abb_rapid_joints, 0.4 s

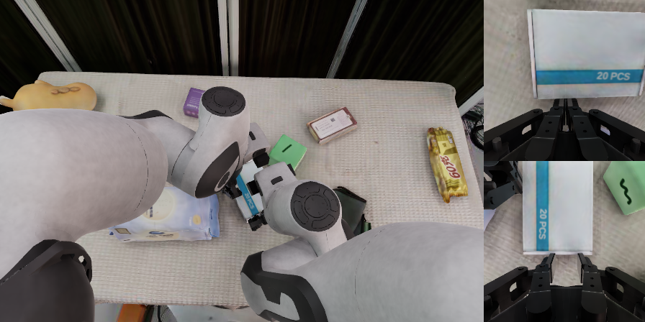R joints 19 11 6 -158 -2 181 -49, 396 -62 42, 19 10 -98, 51 -86 1, 28. L joints -11 23 -11 -132 4 147 -11, 452 52 29, -12 1 -99, -85 -52 10, 1. Camera 204 0 843, 36 2 -93, 9 -100 1
T_ROB_R: MoveAbsJ [18.6,11.3,5.8,-157.5,-2.1,181.3,-49.5], vmax, fine, tool0;
T_ROB_R: g_MoveTo 28.3;
T_ROB_L: MoveAbsJ [-11.4,22.5,-10.9,-132.1,3.8,147.1,-11.3], vmax, fine, tool0;
T_ROB_L: g_MoveTo 1.4;

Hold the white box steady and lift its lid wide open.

T_ROB_R: MoveAbsJ [19.2,12.6,5.3,-157.0,-2.4,181.5,-49.4], vmax, fine, tool0;
T_ROB_R: g_MoveTo 28.1;
T_ROB_L: MoveAbsJ [-11.3,20.3,-11.4,-131.8,2.9,144.9,-11.1], vmax, fine, tool0;
T_ROB_L: g_MoveTo 0.2;
